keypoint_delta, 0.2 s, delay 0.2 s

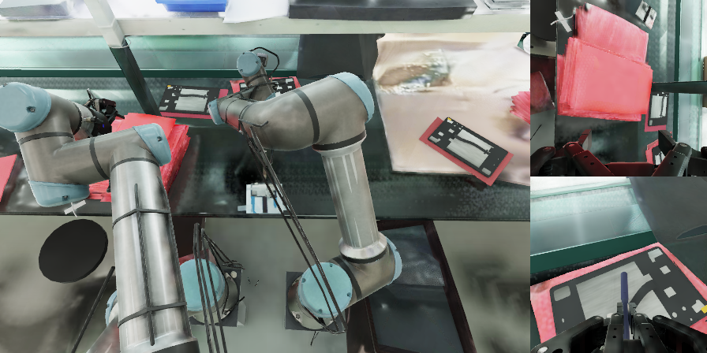R -11 865 923, 16 84 52, 96 0 -30, 10. L -379 589 465, 0 87 50, 0 -50 87, 88. Camera 930, -1 87 50, 100 1 0

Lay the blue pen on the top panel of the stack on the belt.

R516525529510500497491500503 L500500500500500500500500500
